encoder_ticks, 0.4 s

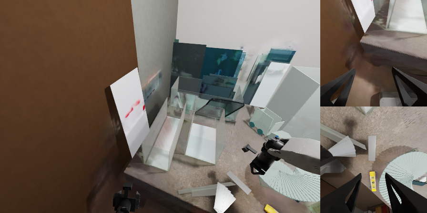R joints -77 -70 112 90 -63 -54 18, 505 -468 197, 0 1 -100, 56 -83 0, 59. L joints -26 6 -2 -101 0 25 -4, 434 242 62, 77 5 -63, -3 -99 -11, 89. Torso joints -112. Base. Camera 153 61 907, 79 0 -61, 0 -100 0
1172,1247,3319,3069,1327,1433,2249,59,1756,2115,2020,900,2050,2331,2003,89,-112,0,0,2048

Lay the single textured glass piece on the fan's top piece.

1245,1309,3251,3002,1328,1450,2239,59,1756,2115,2020,900,2050,2331,2003,89,-112,0,0,2048
